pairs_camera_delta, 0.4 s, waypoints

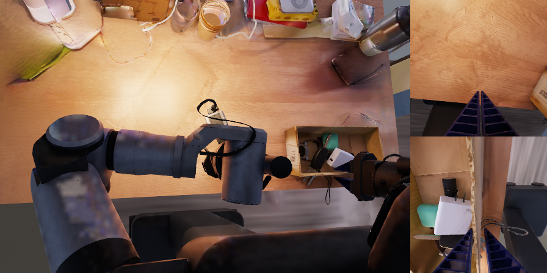R 372 104 911, -28 -1 96, 1 100 2, 21. L 55 55 810, -5 -1 100, 94 -35 4, 5. Camera 862, 22 -12 -97

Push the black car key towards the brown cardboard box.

R: position x=+4 y=+2 z=-12 rotation rx=-0.2 ry=+0.0 rz=-0.1 grip=+1 | L: position x=+0 y=+0 z=+0 rotation rx=+0.0 ry=-0.1 rz=-0.1 grip=-1
